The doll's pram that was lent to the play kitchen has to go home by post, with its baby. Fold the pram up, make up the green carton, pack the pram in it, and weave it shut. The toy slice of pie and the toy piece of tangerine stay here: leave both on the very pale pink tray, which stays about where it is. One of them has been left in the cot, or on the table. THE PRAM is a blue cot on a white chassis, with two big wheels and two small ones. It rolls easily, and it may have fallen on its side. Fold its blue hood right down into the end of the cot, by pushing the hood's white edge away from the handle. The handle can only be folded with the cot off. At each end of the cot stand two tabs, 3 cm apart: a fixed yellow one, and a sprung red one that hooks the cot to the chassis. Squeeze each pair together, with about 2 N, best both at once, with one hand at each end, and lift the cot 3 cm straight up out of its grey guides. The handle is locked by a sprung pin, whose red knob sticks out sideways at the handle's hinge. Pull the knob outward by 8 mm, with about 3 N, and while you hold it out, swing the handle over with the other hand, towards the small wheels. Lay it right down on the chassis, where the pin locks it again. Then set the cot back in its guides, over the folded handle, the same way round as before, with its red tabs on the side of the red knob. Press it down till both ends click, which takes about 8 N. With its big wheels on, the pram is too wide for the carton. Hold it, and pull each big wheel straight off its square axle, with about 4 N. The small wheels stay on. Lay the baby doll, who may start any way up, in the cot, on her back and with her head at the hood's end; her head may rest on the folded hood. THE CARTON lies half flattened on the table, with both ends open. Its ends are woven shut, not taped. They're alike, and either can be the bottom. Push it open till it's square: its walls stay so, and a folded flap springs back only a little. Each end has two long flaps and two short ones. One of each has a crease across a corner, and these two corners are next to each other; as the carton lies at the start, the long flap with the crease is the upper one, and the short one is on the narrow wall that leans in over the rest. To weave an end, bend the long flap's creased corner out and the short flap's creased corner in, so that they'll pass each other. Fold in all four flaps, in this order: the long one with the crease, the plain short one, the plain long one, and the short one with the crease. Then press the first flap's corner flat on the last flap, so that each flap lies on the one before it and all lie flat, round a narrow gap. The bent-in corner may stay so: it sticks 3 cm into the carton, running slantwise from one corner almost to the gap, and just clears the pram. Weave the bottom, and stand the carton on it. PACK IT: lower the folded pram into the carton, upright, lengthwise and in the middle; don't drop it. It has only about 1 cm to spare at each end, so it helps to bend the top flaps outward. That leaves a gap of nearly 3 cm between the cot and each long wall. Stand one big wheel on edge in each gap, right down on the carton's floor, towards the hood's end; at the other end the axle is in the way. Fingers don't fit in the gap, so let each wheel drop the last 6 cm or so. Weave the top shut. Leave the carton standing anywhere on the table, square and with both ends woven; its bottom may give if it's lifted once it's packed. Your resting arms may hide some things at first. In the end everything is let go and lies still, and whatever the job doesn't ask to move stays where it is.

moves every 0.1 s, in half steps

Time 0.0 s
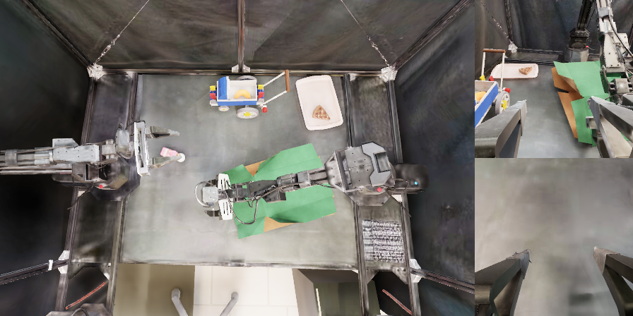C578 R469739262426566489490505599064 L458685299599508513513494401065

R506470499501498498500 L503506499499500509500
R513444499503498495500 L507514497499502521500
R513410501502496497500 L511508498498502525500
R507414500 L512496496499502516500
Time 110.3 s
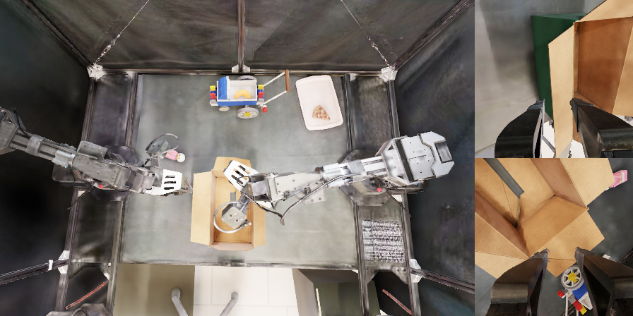C578 R499688276469593519426464557025 L461698267550586496586449498027

R474502581493530493500
R477500580492530495500
R480502580492528495500
R482502584492530495500
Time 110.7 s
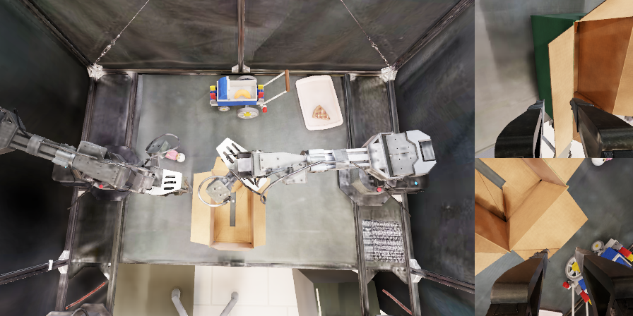C578 R496689289476595519435470570025 L461698267550586496586449498027

R484504587492530495500
R487502584492528495500
R493506586492528495500
R495506589490530494500
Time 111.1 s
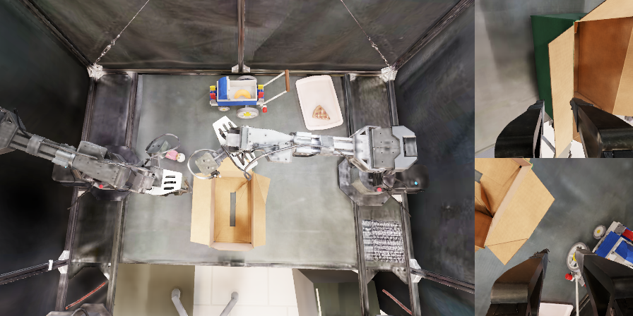C578 R494691302483597518447476581025 L461698267550586496586449498027

R498502589490530496500
R502504594490530496500
R506506591490528496500
R507504593490528496500
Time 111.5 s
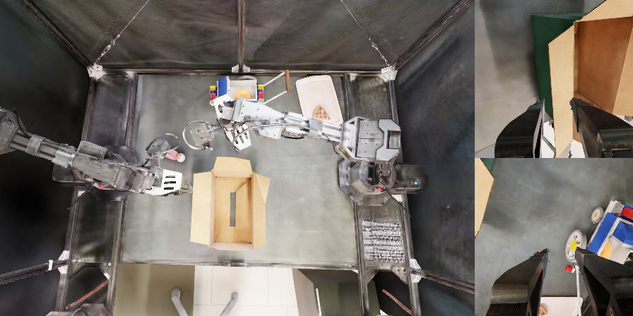C578 R495693316490598515461482590025 L461698267550586496586449498027

R513508591490528496500
R516510591490528496500
R518514590489528498500
R512508562493518500500
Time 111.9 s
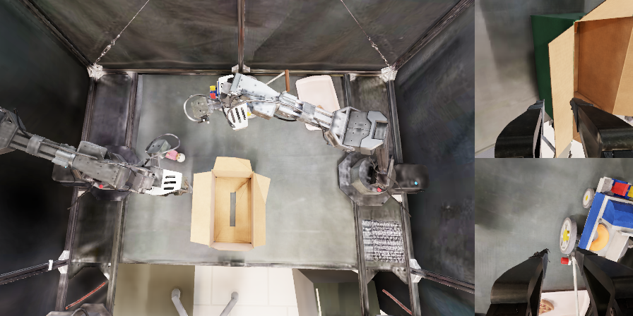C578 R497696330494599510475488596025 L461698267550586496586449498027

R516510560493518500500
R517518563491520499500
R521526575492522497500
R518516561494516498500
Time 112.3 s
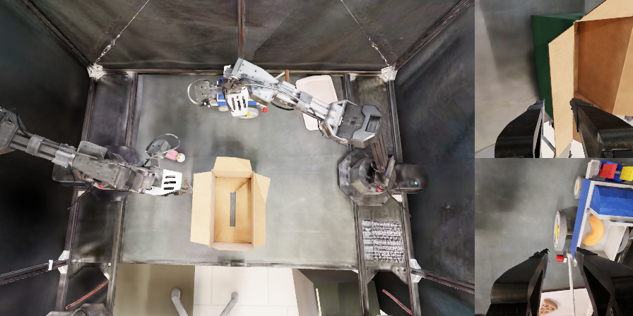C578 R500700340497600507486493599025 L461698267550586496586449498027

R518516554496516500500
R516516546494514501500
R516516546494514501500
R518514547494512501500
